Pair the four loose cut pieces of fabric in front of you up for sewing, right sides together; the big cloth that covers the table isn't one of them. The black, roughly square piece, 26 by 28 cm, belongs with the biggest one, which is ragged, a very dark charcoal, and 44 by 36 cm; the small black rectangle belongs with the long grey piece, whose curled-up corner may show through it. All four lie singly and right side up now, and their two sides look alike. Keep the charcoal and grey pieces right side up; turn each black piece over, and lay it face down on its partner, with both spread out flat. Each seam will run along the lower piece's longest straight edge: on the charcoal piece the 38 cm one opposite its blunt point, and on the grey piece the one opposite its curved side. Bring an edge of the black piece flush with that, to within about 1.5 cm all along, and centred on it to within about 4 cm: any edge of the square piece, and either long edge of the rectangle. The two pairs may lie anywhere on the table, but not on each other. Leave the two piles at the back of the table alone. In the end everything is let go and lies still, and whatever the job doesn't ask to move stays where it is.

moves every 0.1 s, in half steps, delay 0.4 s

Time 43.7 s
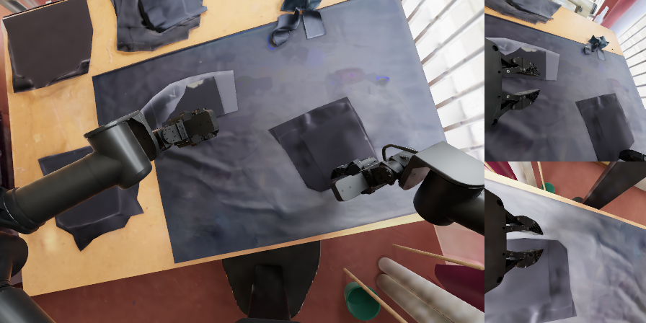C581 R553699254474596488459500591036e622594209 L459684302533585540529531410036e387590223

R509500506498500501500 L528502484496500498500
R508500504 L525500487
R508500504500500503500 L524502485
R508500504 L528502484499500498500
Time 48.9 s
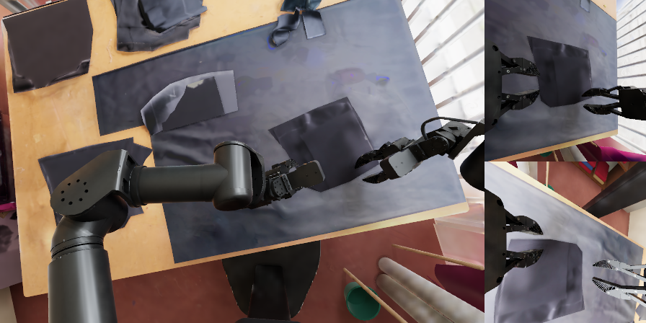C581 R572698263460589476450500586036e620597211 L524692261543587524536507407036e422610241

R504504502 L523506488
R504504502 L525508487
R504504502 L527508486499500498500
R504504502498498501500 L524508485
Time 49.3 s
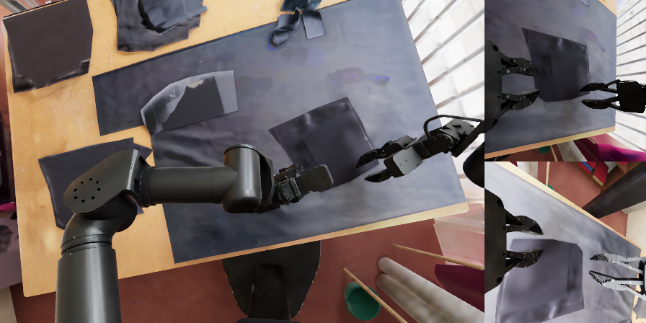C581 R573698263459588475449500586036e619597212 L529693258544587522537505407036e426612241

R503502500 L521508488497498500500
R503504500 L521508488
R501502502 L513506493
R500502500498500501500 L513508493499500498500
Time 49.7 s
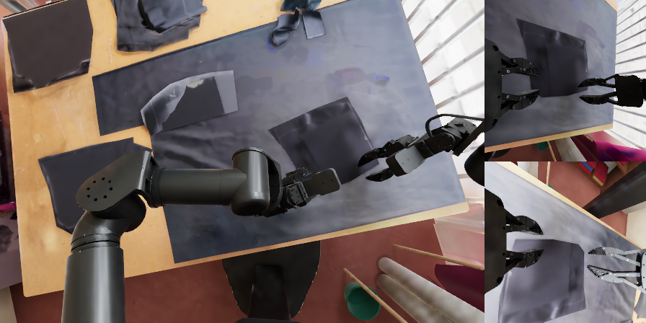C581 R574699263459588475449500586036e619598213 L533694256545587522537504407036e429614241

R500502500 L511510495
R503504500 L513510493
L513510493499500498500
R500504500498498501500 L511510495
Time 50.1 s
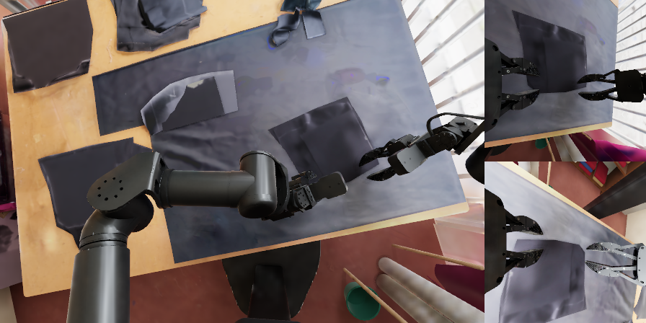C581 R575699264458587475448500586036e618598213 L537695254545587521538503407036e432615241

L508508494
R500504500 L509506496497498500500
L506506498
R500502500 L506506498
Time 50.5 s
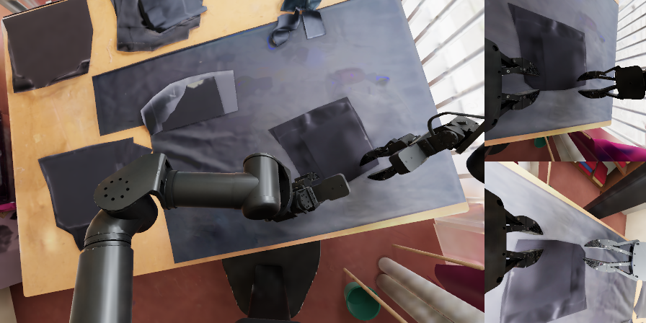C581 R575699264458587474448500585036e618599214 L539697252546587520537502407036e434617241

L508504497
L506506498
R497502500 L506506498
R498502501 L506506498
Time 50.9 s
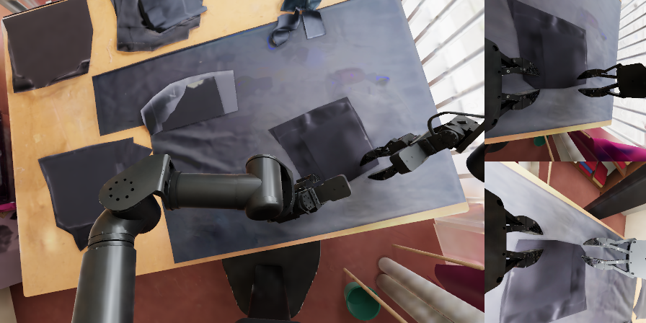C581 R576700264458587474448501585036e617599214 L541698251546587519538500407036e435618240

L506506498
R503500500500500503500 L504506499
L504506499
R503504500 L506504498
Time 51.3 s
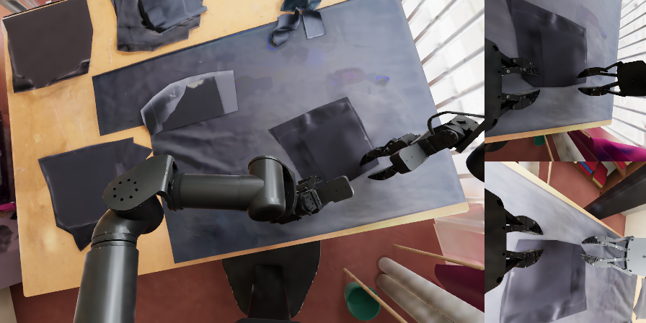C581 R575700264458587473448501585036e617600215 L542699250546587519538500407036e437619240

R501502502 L506506498
L506504498499500498500
L503504500
hold
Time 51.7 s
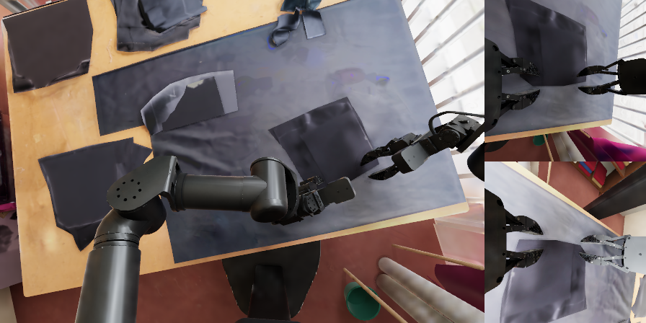C581 R576700264457586473448500585036e617600215 L543700249546587519538500407036e437619240

hold
hold
hold
R500502497 L498504501
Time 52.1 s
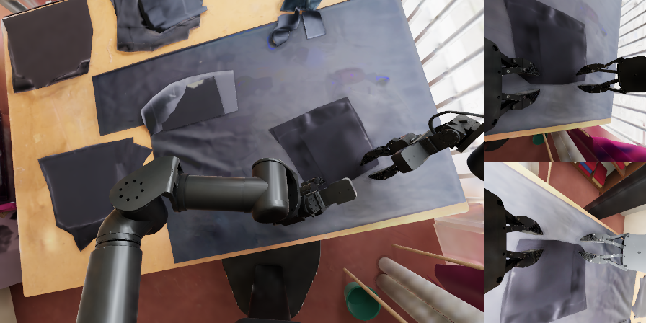C581 R576700264457586473448500585036e617600215 L544700249547587519538500407036e438620239

R501506494502502499500 L500506500500502500500
R502506496 L499506498
R505506494499502498500 L500506500
R505506494499504498500 L500506500500502500500
R504506492 L500506500
R500500500 L500500500
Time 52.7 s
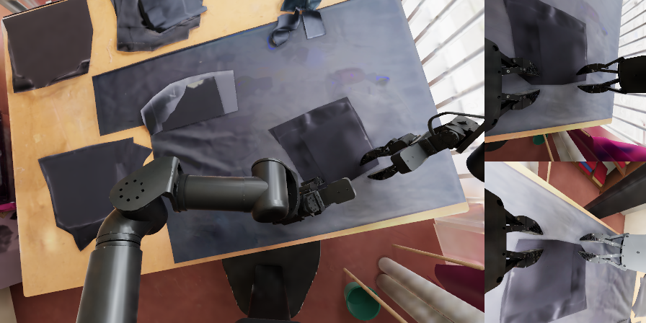C581 R576701264457586474448500586036e617600214 L544702249547587518537500407036e438620239

R500500500
hold
hold
R501502502 L500502500
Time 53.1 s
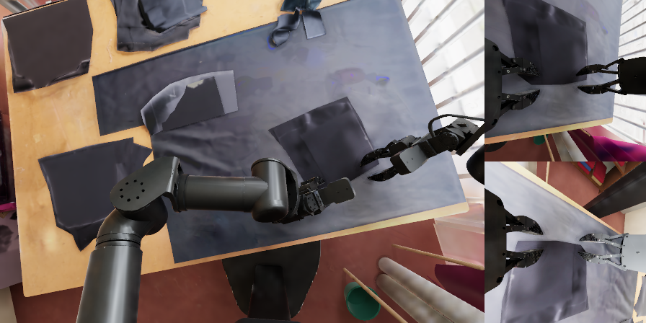C581 R576701264457586474450500587036e617600214 L544702249547586518536499407036e438620239

R501504502 L500506500
L500504500
hold
hold
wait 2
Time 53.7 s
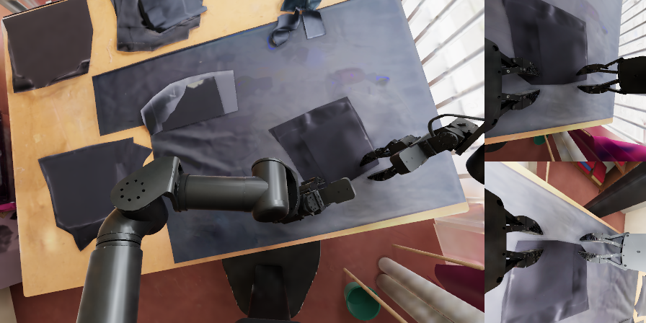C581 R576702264457587475450500587036e617600214 L544702249547586518536500407036e438620239

hold
hold
R500504497
R500508497
R502506499
R500500500
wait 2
R500496500
R500494500
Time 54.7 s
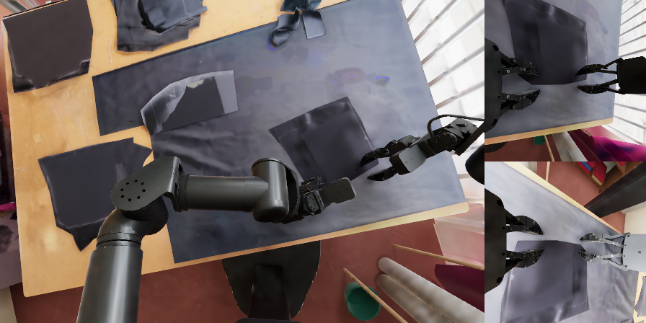C581 R576702264457586475450500587036e617601214 L544702249547586518536500407036e438620239

R500496500
R503496500
R503496500501500502464 L499502498500500500464
R503496500501500502464 L499500498500500500464
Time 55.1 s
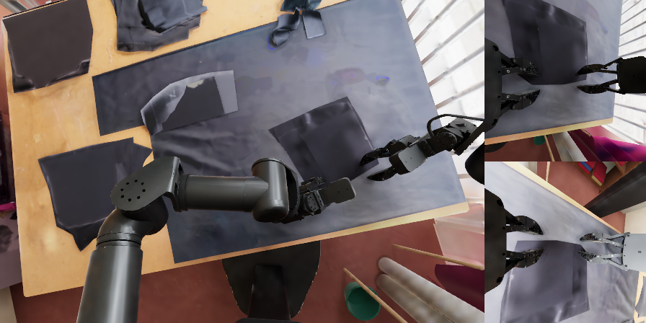C581 R576702264457587474450500586036e617601214 L544702249547586518536500407036e438620239

R504498502500502500474 L499502496497500500474
R504500502500502500492 L494504499500500500487
R504500502500500500492 L494502499500500500487
R504500502500500500492 L494502499500500503487
